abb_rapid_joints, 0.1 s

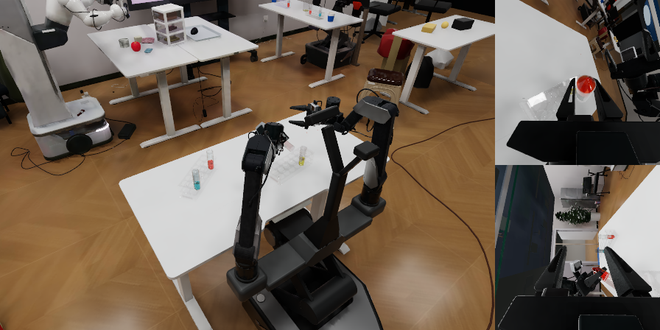R joints 11 95 -34 -63 31 89, 385 -173 258, 74 67 -1, -1 0 -100, 63. L joints -50 111 -63 -29 -1 -50, 334 -63 200, 58 -73 -35, -32 -60 73, 28. Camera -539 693 995, 64 -43 -64, -56 -83 0
T_ROB_R: MoveAbsJ [11.2,95.0,-34.4,-63.4,30.7,89.3], vmax, fine, tool0;
T_ROB_R: g_MoveTo 62.9;
T_ROB_L: MoveAbsJ [-49.9,110.5,-63.4,-28.8,-1.1,-50.0], vmax, fine, tool0;
T_ROB_L: g_MoveTo 27.8;

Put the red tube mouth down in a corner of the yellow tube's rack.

T_ROB_R: g_MoveTo 63.7;
T_ROB_L: MoveAbsJ [-49.0,110.3,-67.6,-19.9,-3.1,-40.8], vmax, fine, tool0;
T_ROB_L: g_MoveTo 0.0;
